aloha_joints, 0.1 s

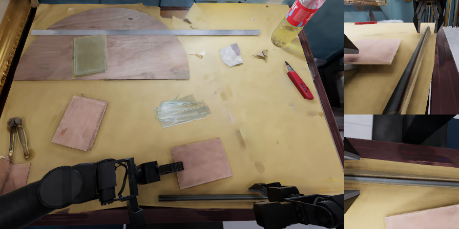R joints 63 -56 3 -146 38 33 52, 82 -233 22, -1 26 -97, 100 6 0, 45. L joints -5 56 -63 -114 -73 -15 1, 179 4 23, 17 -88 -44, -8 43 -90, 15. Camera 160 30 572, 33 -3 -94, -2 -100 2
[-0.092, 0.974, -1.103, -1.982, -1.266, -0.270, 0.011, 0.14, 1.092, -0.973, 0.056, -2.548, 0.655, 0.584, 0.908, 0.42]

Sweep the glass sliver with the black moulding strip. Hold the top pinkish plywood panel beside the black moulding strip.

[-0.089, 0.990, -1.103, -1.985, -1.264, -0.270, 0.022, 0.15, 1.113, -0.975, 0.033, -2.570, 0.655, 0.592, 0.918, 0.42]
